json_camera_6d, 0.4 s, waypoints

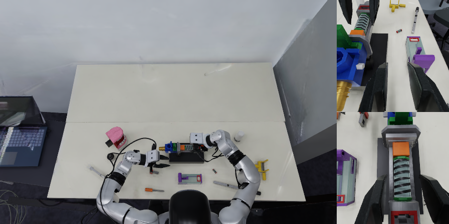R 109 160 1069, -64 34 68, 1 -89 45, 39. L -5 226 1038, 93 18 32, 0 88 -48, 23. Camera 1138, -1 -45 -89
{"right": {"position": [0.109, 0.160, 1.069], "rotation": [-0.766, -0.296, -0.570, 0.006, -0.891, 0.454], "gripper": 0.039}, "left": {"position": [-0.005, 0.226, 1.038], "rotation": [0.369, -0.445, -0.816, -0.001, 0.877, -0.480], "gripper": 0.023}}

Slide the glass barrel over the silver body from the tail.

{"right": {"position": [0.111, 0.165, 1.025], "rotation": [-0.757, -0.284, -0.588, -0.043, -0.877, 0.479], "gripper": 0.058}, "left": {"position": [-0.005, 0.226, 1.038], "rotation": [0.369, -0.447, -0.815, -0.001, 0.877, -0.481], "gripper": 0.023}}
